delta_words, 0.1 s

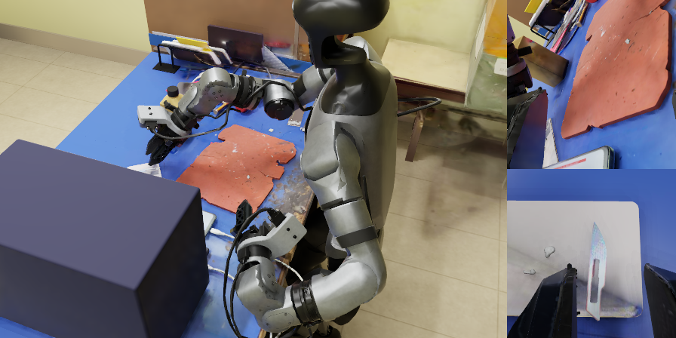R -226 743 843, -66 72 -21, -30 0 95, 29. L 2 697 629, -1 14 99, 58 81 -11, 56. Camera 783, 0 68 73, 100 0 0

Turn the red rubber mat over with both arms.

R right 23 up 6 near 5 tipaway 7 ccw 15 tipright 5 open 5 L right 0 tipaway 0 close 1
